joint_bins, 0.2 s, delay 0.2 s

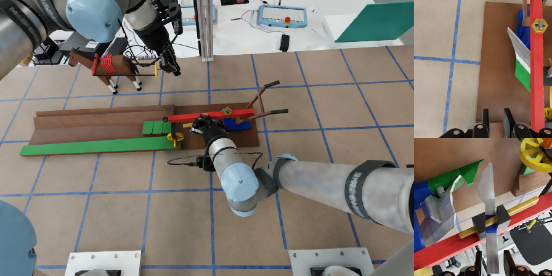R joints 118 -59 126 -218 -99 -147, 538 12 155, 84 27 -48, -5 91 42, 27. L joints -96 -117 -70 -80 76 78, 675 101 257, 1 -26 -96, -100 -8 2, 21. Camera 219 -14 696, 41 3 -91, -2 -100 -5

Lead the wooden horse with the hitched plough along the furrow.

129 120 135 129 127 128 78 128 128 128 128 128 128 60
